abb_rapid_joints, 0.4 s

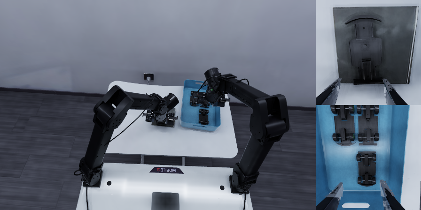R joints 17 103 74 -46 5 23, 372 -205 127, 23 0 -97, -11 -99 -2, 56. L joints -45 122 75 -33 -12 -38, 314 32 36, 24 0 -97, -9 -100 -3, 59. Camera -169 36 938, 54 1 -84, 4 -100 1
T_ROB_R: MoveAbsJ [17.2,103.5,73.9,-45.6,4.5,22.5], vmax, fine, tool0;
T_ROB_R: g_MoveTo 55.6;
T_ROB_L: MoveAbsJ [-45.4,121.6,75.2,-32.6,-11.8,-38.2], vmax, fine, tool0;
T_ROB_L: g_MoveTo 58.8;

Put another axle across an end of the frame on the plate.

T_ROB_R: MoveAbsJ [19.9,101.3,71.3,-41.9,8.1,24.2], vmax, fine, tool0;
T_ROB_L: MoveAbsJ [-39.5,120.2,76.6,-35.7,-9.1,-12.9], vmax, fine, tool0;
T_ROB_L: g_MoveTo 57.9;
